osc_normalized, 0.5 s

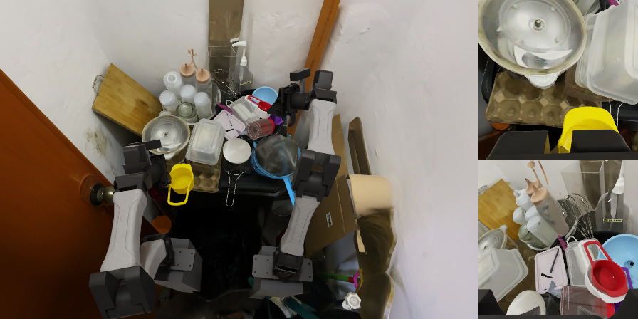R 508 -136 267, 43 79 -43, 72 -59 -36, 43. L 236 210 189, 65 -11 -75, 10 -97 23, 1. Camera -130 -50 992, 50 3 -87, 8 -100 2

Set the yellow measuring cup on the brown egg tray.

[0.205, 0.037, -0.185, -0.183, -0.157, 0.117, -0.16, 0.062, 0.077, -0.180, 0.070, 0.002, -0.006, 1.00]
